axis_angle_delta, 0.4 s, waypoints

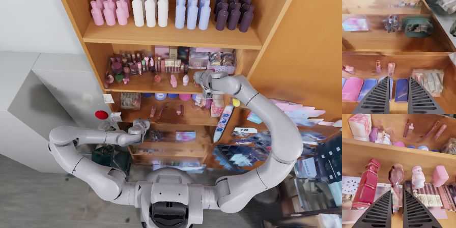R 636 -133 470, 74 13 -66, -19 98 -1, 24. L 527 194 123, 71 0 -70, 0 100 0, 44. Camera -119 4 1270, 52 1 -85, 4 -100 2

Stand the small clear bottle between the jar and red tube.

right position: 0.8 -0.1 -0.3; rotation: 0.11 -0.91 -0.40 0.4; gripper: 1.9
left position: 0.0 0.0 0.0; gripper: 4.5
